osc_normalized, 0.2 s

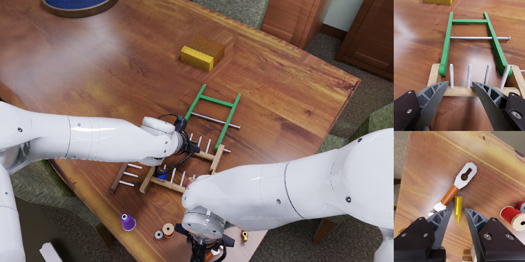R 272 46 14, 0 0 -100, -4 100 0, 23. L 556 200 36, 57 -4 -82, -7 -100 0, 46. Camera 84 6 804, 56 18 -81, 30 -95 0

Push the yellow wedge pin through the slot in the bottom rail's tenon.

[0.001, 0.001, 0.002, 0.000, 0.000, 0.000, 1.00, 0.000, 0.000, 0.000, 0.000, 0.000, 0.000, -0.11]
